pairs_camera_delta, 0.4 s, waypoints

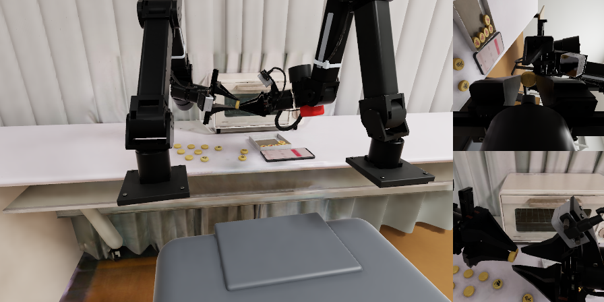R 52 -134 802, -98 12 19, -14 35 -93, 39. L 26 -145 805, 96 26 -7, 21 -89 -40, 24. Camera 352, 0 -92 -40

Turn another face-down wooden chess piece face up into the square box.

R: position x=-13 y=-8 z=+3 rotation rx=+1.2 ry=+1.1 rz=+1.0 grip=+1 | L: position x=+0 y=+0 z=+1 rotation rx=-0.5 ry=-0.4 rz=-0.3 grip=-4
